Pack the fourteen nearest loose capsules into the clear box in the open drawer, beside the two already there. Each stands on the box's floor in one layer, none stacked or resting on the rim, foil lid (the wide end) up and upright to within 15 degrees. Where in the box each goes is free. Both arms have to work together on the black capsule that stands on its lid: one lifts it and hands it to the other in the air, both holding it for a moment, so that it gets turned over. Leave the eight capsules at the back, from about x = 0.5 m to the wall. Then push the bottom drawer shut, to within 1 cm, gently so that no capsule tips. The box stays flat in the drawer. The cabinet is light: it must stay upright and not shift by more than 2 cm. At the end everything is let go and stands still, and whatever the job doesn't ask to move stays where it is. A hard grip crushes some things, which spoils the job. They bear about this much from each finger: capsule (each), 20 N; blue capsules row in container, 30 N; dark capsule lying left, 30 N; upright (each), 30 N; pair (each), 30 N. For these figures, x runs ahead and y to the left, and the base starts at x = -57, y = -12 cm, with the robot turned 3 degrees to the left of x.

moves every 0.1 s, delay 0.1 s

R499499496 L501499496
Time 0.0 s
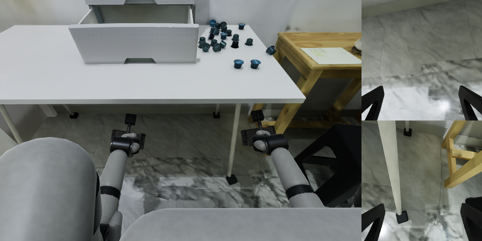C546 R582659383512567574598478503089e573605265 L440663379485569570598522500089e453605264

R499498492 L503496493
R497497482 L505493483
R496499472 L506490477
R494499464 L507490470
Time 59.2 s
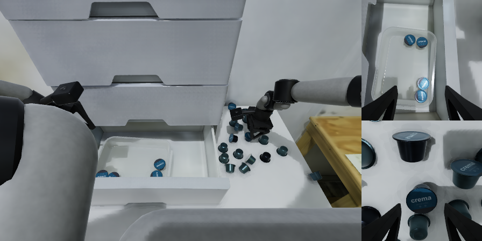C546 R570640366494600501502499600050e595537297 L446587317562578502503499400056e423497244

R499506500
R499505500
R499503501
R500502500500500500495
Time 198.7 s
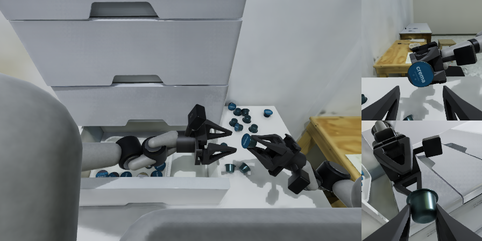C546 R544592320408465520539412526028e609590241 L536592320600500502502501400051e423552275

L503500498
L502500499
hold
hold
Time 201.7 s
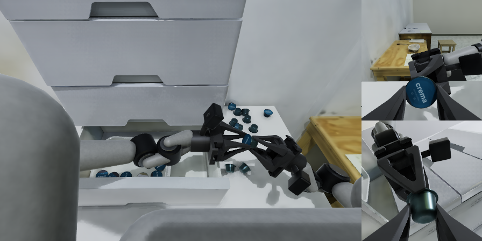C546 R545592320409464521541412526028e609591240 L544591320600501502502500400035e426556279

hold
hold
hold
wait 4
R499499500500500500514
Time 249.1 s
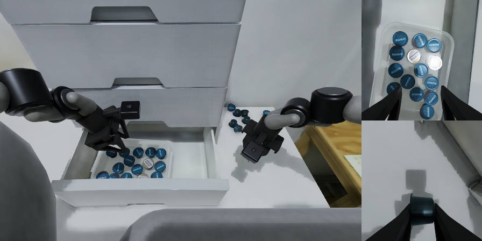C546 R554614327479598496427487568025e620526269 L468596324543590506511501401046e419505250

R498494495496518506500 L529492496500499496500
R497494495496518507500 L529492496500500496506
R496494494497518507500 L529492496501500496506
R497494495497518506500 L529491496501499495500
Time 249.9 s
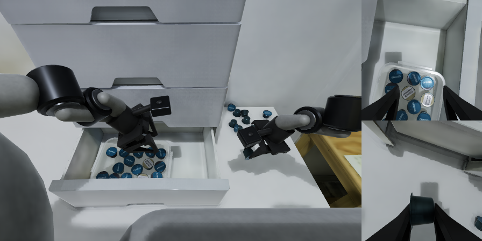C546 R553610326462593505475485596025e621521262 L489591322553585509514502401051e419506254

R498494496497518506500 L529492495501499492500
R497493496496517506500 L529492496501498491500
R497493496495517506500e497488497 L531492494501499491500
R496492496494517505500e496488499 L530492494501499491500
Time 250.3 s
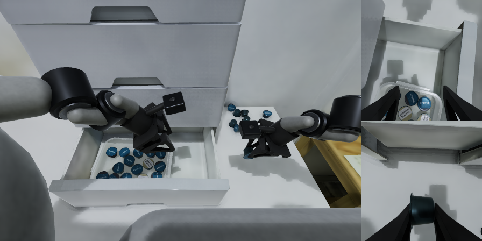C546 R552608324456589509502491600025e621518260 L500588321561578513517503402051e419508256

R498488503495517503500 L530492494501498490500
R495486504493515503500 L530493493500498490500e505500510
R494488499490514503500 L530493493500498490500e506499512
R491486500490514503500 L528490499502498491500
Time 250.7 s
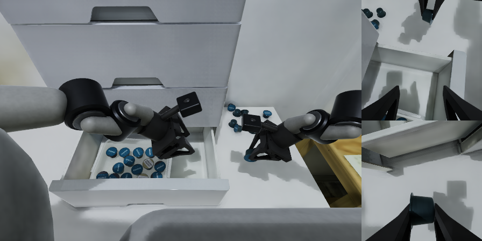C546 R553606324456589509524502597025e620516260 L511587318570570514520500402051e420509259

R492487500489514503500 L526490502503498491500
R492487500489514503500 L527492497501498491500
R494488501490514503500e495494508 L528493495500498491500
R495488500489514503500e495493508 L529492494500498491500
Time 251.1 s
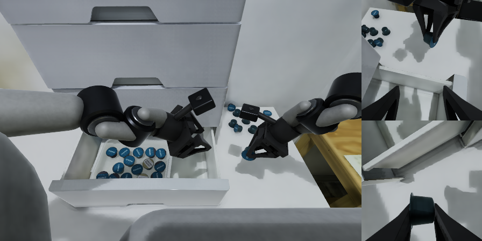C546 R550602323454589504546520587025e619516263 L521583319577560521524502403051e421512265

R495487500489514502500 L528493494500498491500e508504518
R493488499489514503500 L525496495500499493500e509503518
R493487501489514503500 L520498500501499495500
R495488501489515503500 L516500504501499497500
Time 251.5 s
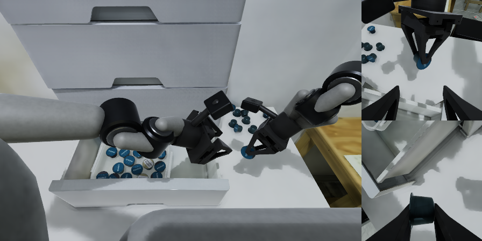C546 R549599321452588498563536569025e618515266 L532582317583552522526501403051e423516272

R494488501489515503500 L514503503
R494488501489514502500 L511504504
R494489501491512502500 L509505503
R495491500494508502500 L506504503e508497510
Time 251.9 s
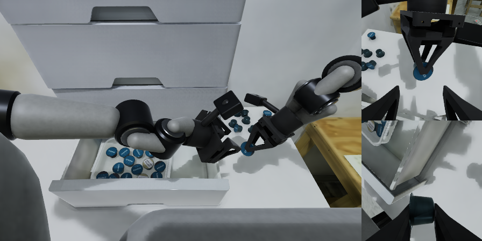C546 R548595322449586495574546549025e617515268 L536583318583550522525500403051e425518277

R496492499493508502500 L505503503e508495509
R496492498491511502500 L505501503
R496493499493509502500 L505500503
R496493500494507502500 L503500503
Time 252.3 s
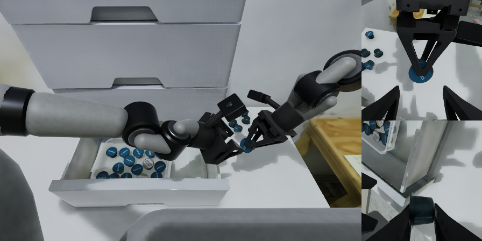C546 R547592321447585493579552534025e616514269 L538585318583551522525500403051e427519280

R495493500494508502500 L502500503
R496494500495506502500e493488501 L501500502
R496495501497504502500e492486501 L500499502
R495492504 L500499502
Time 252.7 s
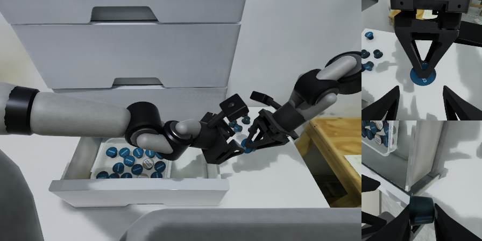C546 R548593320447584490581554522025e615512269 L539585318583551522525500403051e428519281

R493492504 L500499502e503495502
R495496502 L500499502
R495496501
R495496501
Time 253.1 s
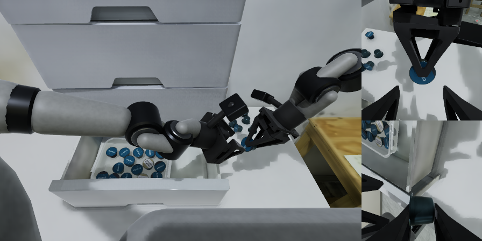C546 R547591321446584491581555523025e614510269 L539585319583551522526500403051e428518281

R496497501
R498498500
hold
hold
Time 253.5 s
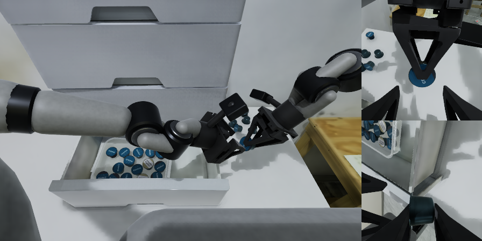C546 R546591321445583491580556522025e614510269 L539585319583551522526500403051e429518281

hold
L502501500
L504502501
L508504501
L510505501
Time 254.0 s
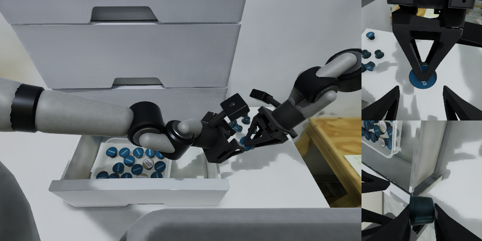C546 R546591321445583491580556522025e614510269 L540586319583551523526501403051e429519282

L508504500
L507503501
L506503503
L506503502
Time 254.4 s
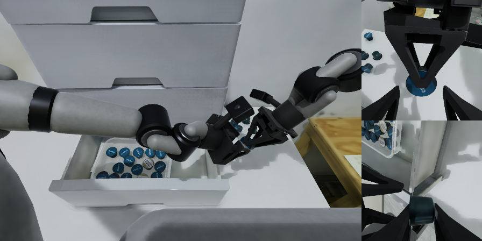C546 R546591321445583491580556522025e614510269 L543588320583551522526500403051e432521286

L505502501
L504502501
L504502502
L503500501500500500495
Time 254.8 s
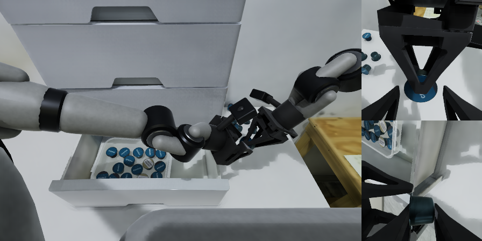C546 R546591321445583491580556522025e614510269 L545589320583550522526500403051e433523287

L501499501500500500495
L501499501500500500495
L501499500500500500495
L500499500500500500495
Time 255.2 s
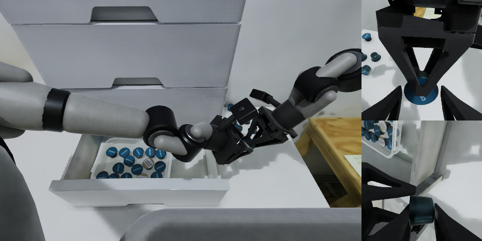C546 R546591321445583491580556522025e614510269 L546589320583550522526500403045e433523288

L500499501500500500495
L500499501500500500495
L500500500500500500495
L500500500500500500495
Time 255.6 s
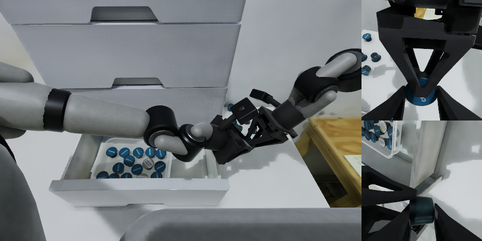C546 R546591321445583491580556522025e614510269 L546589320584550522526500403036e433524288

L500500500500500500495
L500500500500500500495
L500500500500500500508
hold
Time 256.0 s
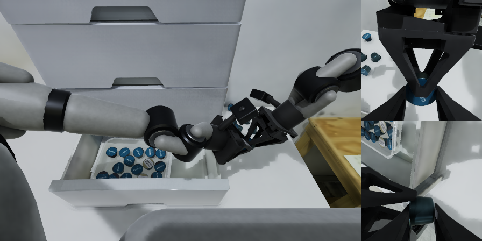C546 R546591321445583491580556522025e614510269 L546589320584550522526500403034e433524288

R500499500500500500514
R500499500500500500514
R500499500500500500509 L500498500
L501497499
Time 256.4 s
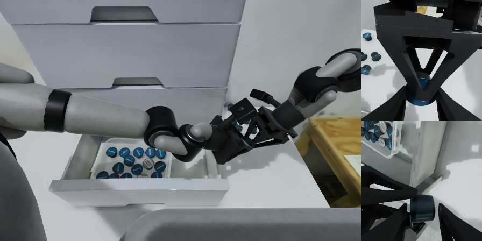C546 R546591321445583491580556522037e614510269 L545590321583550523526500403035e433524288

L501497499
L501497499
R502495500501499499500 L501497499
R504492501 L500498500
R510485502503496499500
R514478503505493498500
R517478503507490497500e498483489 L496498499500500501500
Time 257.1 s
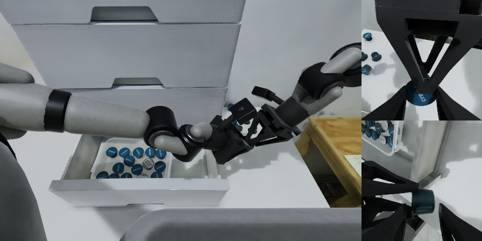C546 R548588321446583491579555527037e614509268 L545590321583550523526500404035e433524288

R515480501508488497500e499485489 L492497499500500502500
R513488500509486496495 L480497499500501506500
R510496498509485496495 L471498499499502508500
R504502496508486496495 L464499502499501509500
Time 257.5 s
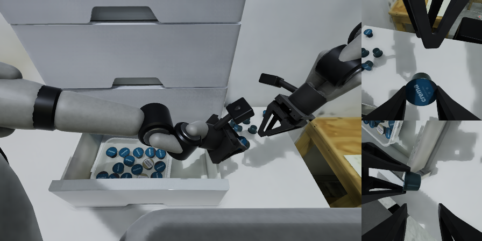C546 R554581322452587492573545551033e614505264 L539589321580556521525502403035e431519284

R503505496507488497495 L461500503499501510500
R502505497506489498495 L463500502500502509500
R502504499506490497495 L464500503500501509500
R502503499507490497495 L463503502499501510500
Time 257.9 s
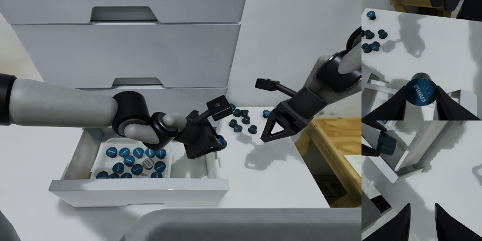C546 R555584320457590492566538565027e615505262 L526590322574565520523504403035e427512276

R501503499507490498495 L462502503500502509500
R502502499504494499495 L474501503500501506500
R501503498504493499495 L473502503500500507500
R501504498506490498495 L466503503499501509500
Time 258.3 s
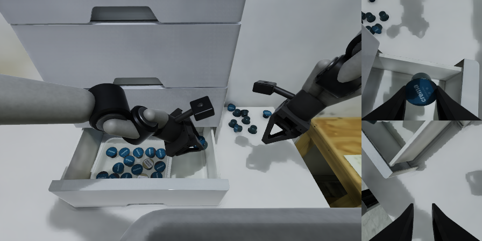C546 R556585320460592495557529577019e616505260 L514591321566573517518506402035e425506267

R501505497506490497495 L458504506499500510500
R501504496503494498495 L471501506500500506500
R501504496504493499495 L472502503500500506500
R502504497506490498495 L466503503500501508500
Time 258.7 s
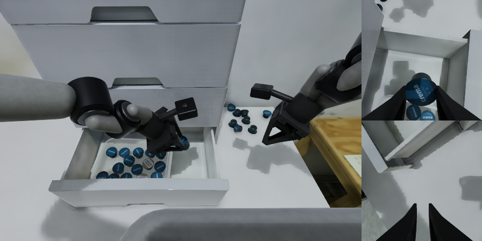C546 R556586320463593497549522584013e616505259 L503592323559579516516507402035e424503262

R502505496505490498495 L458503506500500510500
R501503497503494499500 L471501505500500507500
R501504497504493498500 L473501503499500507500
R501504497505490498500 L466503502499501509500
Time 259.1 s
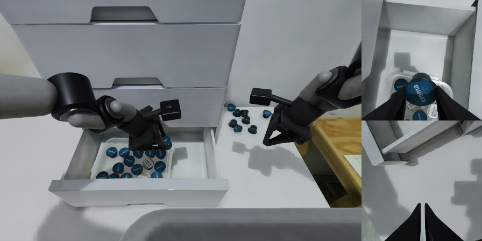C546 R557588320467594500538513592004e616504256 L490594324550585514513509401035e424501257

R501504496506489498500e497493492 L457503504499500511500e496498486
R501503497504494498500e496492494 L471501503499500507500e496500490
R502499502505494498500 L474501503500500506500
R502498505508491497500 L468504501499501508500
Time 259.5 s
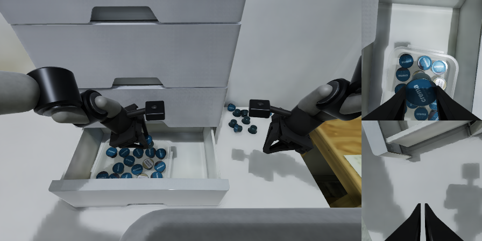C546 R556591317468595501528509596004e616503254 L478595326540591514510510401035e423501253

R501503498506489497500 L459504502499501510500
R500501497504493499500 L472500503500500506500
R500500499505493499500 L474500502500500506500
R502502498506491498500 L468503502499502508500
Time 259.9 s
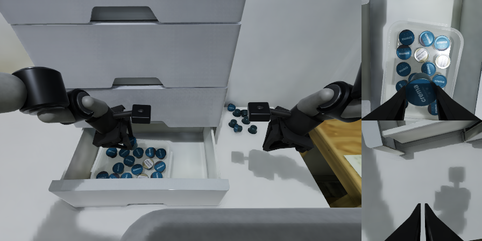C546 R557592318471596506515498599004e615502252 L466597326529595512507511401035e423500251

R501503497506489497500e496493493 L459503503499501510500
R501501498504493498500e495492495 L473501502499500507500
R502498504506492498500 L475504501499500506500
R501499505509488497500 L469508502499501508500
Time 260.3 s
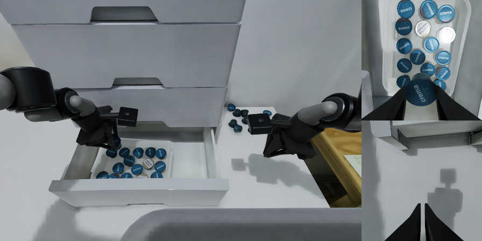C546 R557593317473596509501491600004e615501249 L454598328519598512504511401035e423500251

R502504499507490497500 L467509502499501508500
R503503498507490497500 L478514502499501506500
R501501500507489498500 L484519501499501504500
R500501499506490498500 L487520500499501503500
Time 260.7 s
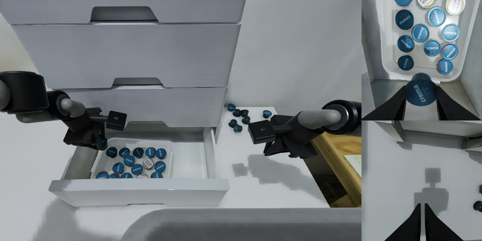C546 R558595316475596513485483597004e614501247 L443604329509599512501511401035e423501252

R501500500504495499500 L492512499
R501500500504497499500 L497510500
R500499501504496499500e495493498 L498511501
R499499500504496500500e495493499 L497512500499500501500
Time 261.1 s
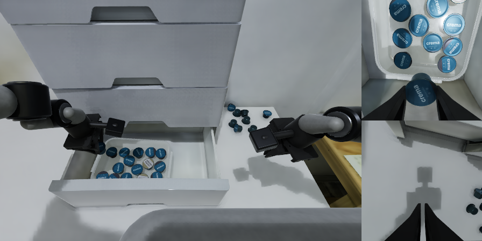C546 R558597314476596514477480595004e614501246 L441609329508599511501511401035e423503256

R500496506505496499500 L498509501
R499497505504496499500 L499508501e497506504
R500499503502497500500 L498506500e496505502
R501499502502498500500 L497506498
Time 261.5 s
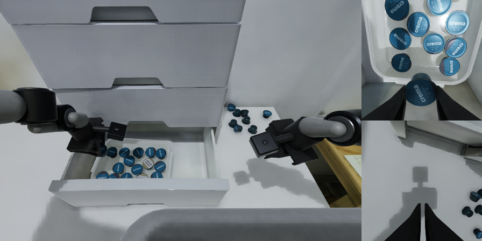C546 R558596315475595517473477593004e613500246 L440612331507599511500511401035e422505258

R501500502503498499500 L499507497
R500500501503498500500 L499506499
R499498501 L500503500
R500498501
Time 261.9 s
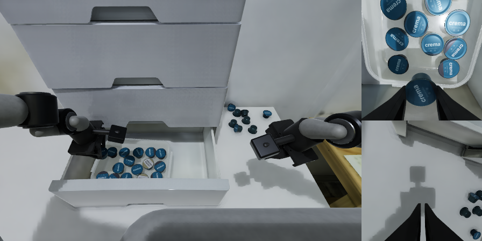C546 R558597315476595518470475592004e613500246 L441614330507599510500510401035e422506259

R500498502
R500498502 L498499501
R500498501 L498499501
hold
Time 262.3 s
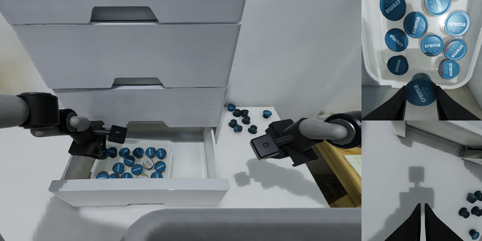C546 R558597316475595519470474592004e613500245 L440614330507599510500510401035e422506259

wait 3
L500502500
L500505500501500500500
L500512500503500499500
L500518500504500499500
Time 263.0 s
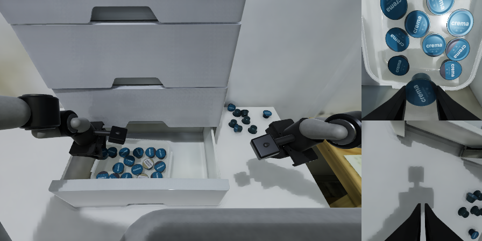C546 R558597316475595519470474592004e613500245 L440617331507599513501513401035e422508260

L501523498502500499500
L503523499502501498500
L503520499
L502516500
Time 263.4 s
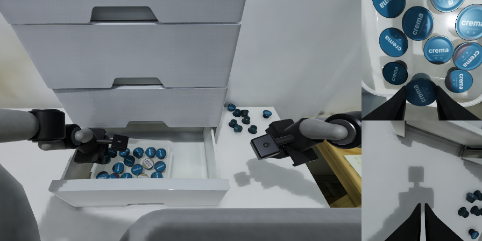C546 R558597316475595519470474592004e613500245 L440626330508598517502517401035e421512264

L503511502
L502510502
L501507500
L501504500
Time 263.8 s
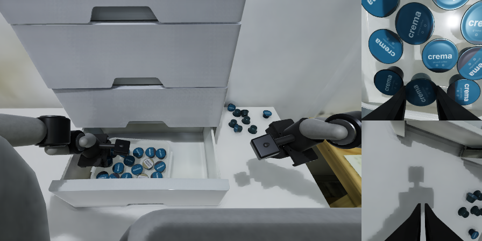C546 R558597316475595519470474592004e613500245 L440630331508598517501517401035e421515267

L502500501500501500514
L502499501
hold
L501499500500500499495
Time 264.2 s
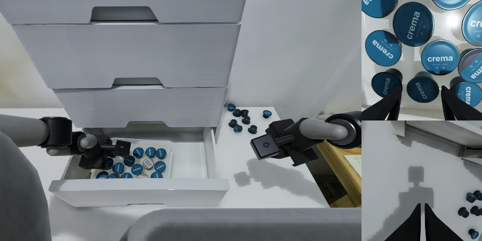C546 R558597316475595519470474592004e613500245 L440631332508598517501517401047e422515267

hold
hold
L501495499
L501492498
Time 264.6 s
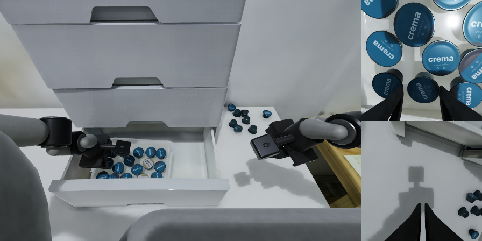C546 R558597316475595519470474592004e613500245 L440631332508598517501517401042e421514266

L500482496499500497500
L501473493499501495500
L500464491498500494500
L500458490497500494500
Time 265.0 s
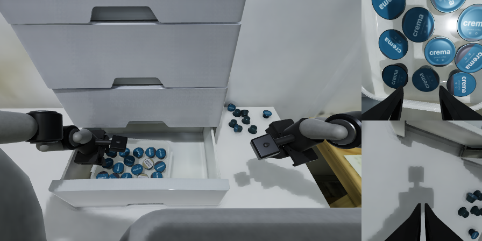C546 R558597316475595519470474592004e613500245 L440622330514598516501516401042e421510261

L501454490498500493500
L502453490498500492500
L505453488497500490500
L507452487497501489500
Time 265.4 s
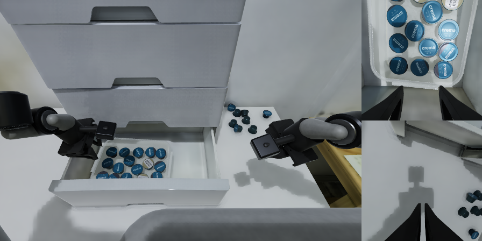C546 R558597316475595519470474592004e613500245 L440607327523597512502512401042e421504250

L509457486497501486500
L510462485496501484500
L509469486495501484500
L507473488495501484500
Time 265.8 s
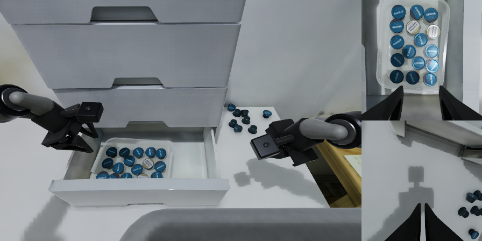C546 R558597316475595519470474592004e613500245 L446591321543590506501506400042e421501240

L504480491495500486500
L503486492496500488500
L502492493497500492500
L500494495498500495500
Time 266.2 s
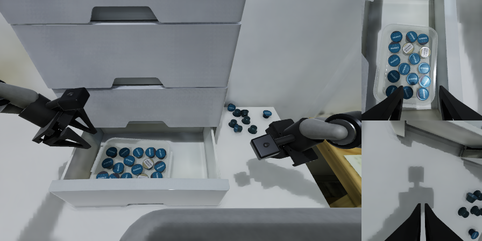C546 R558597316475595519470474592004e613500245 L448583318560580501500501400042e421500238

L500496497
L499497499
L499498499
L499498499
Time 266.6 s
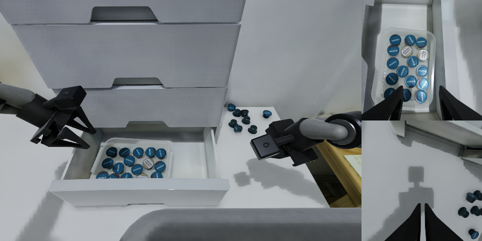C546 R558597316475595519470474592004e613500245 L448582318561579500500500400042e421500238

L500498498
L500498498
L500498499
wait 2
B495500500
B490500500
B485500500
B482500500
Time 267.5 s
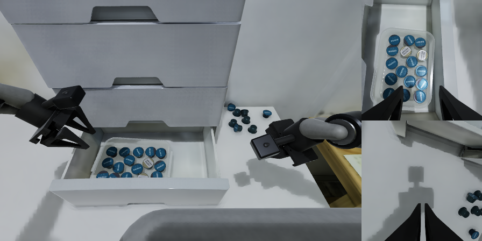C546 R558597315475595519470474592004e613500244 L448582317562579500500500400042e421500237

B481500500
B481500500
B481500500
B481500500
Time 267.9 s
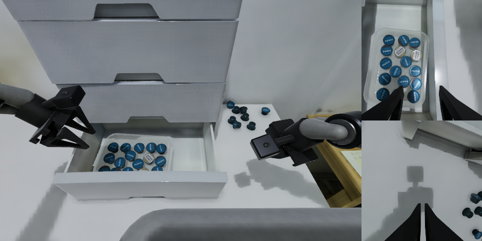C546 R556599314475595519471474592004e611502243 L446585316562579500500500400042e419503237

B481500500
B481500500
B481500500
B481500500
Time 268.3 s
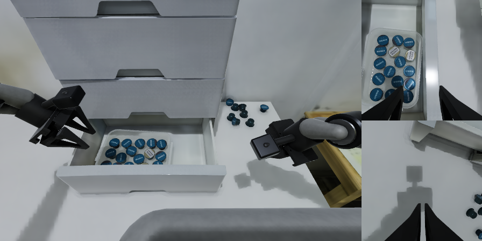C546 R557603315475595519470474592004e612506245 L447589317562579500500500400042e420507238

B481500500
B481500500
B481500500
B481500499
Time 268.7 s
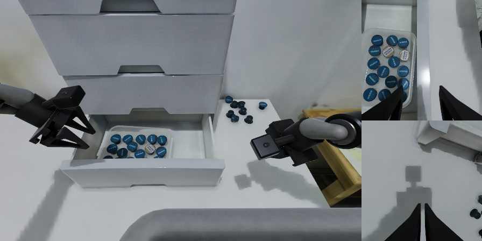C546 R555602313475595519471474592004e610505243 L445588315562579500500500400042e418506236

B481500500
B481500500
B481500500
B481500500
